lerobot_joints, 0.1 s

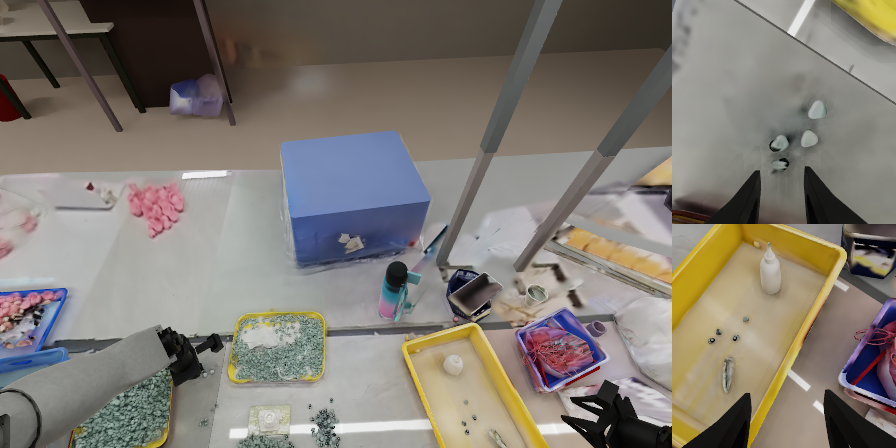R joints 45 -46 -11 101 -17 -7 36, 306 -424 201, 51 47 -72, 68 -73 0, 45. L joints 37 53 -89 -60 27 26 29, 445 472 26, 1 0 -100, -84 -54 -1, 27. Torso joints -30. Base. Camera 160 62 995, 64 1 -76, -1 -100 -2
{"right_j1.pos": 45.1, "right_j2.pos": -45.9, "right_j3.pos": -10.5, "right_j4.pos": 100.8, "right_j5.pos": -17.4, "right_j6.pos": -6.5, "right_j7.pos": 35.6, "right_grip.pos": 50, "left_j1.pos": 37.3, "left_j2.pos": 52.8, "left_j3.pos": -88.6, "left_j4.pos": -59.9, "left_j5.pos": 27.3, "left_j6.pos": 25.7, "left_j7.pos": 29.3, "left_grip.pos": 30, "t1.pos": -30.0, "forward.pos": 0.0, "left.pos": 0.0, "turn_left.pos": 0.0}

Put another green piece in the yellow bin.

{"right_j1.pos": 45.1, "right_j2.pos": -45.9, "right_j3.pos": -10.5, "right_j4.pos": 100.8, "right_j5.pos": -17.4, "right_j6.pos": -6.5, "right_j7.pos": 35.6, "right_grip.pos": 50, "left_j1.pos": 37.3, "left_j2.pos": 52.7, "left_j3.pos": -88.6, "left_j4.pos": -59.4, "left_j5.pos": 27.3, "left_j6.pos": 25.4, "left_j7.pos": 29.4, "left_grip.pos": 31, "t1.pos": -30.0, "forward.pos": 0.0, "left.pos": 0.0, "turn_left.pos": 0.0}
